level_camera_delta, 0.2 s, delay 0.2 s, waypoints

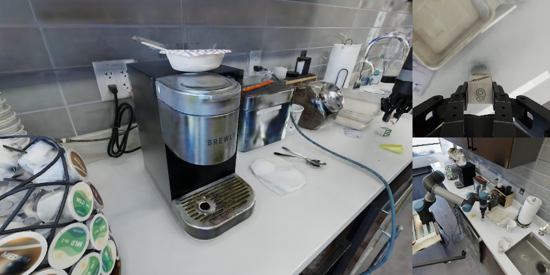R 778 330 773, 0 100 0, 100 0 -3, 28. Camera 411, 0 48 87, 100 0 0

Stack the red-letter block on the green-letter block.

R501515502500500500472
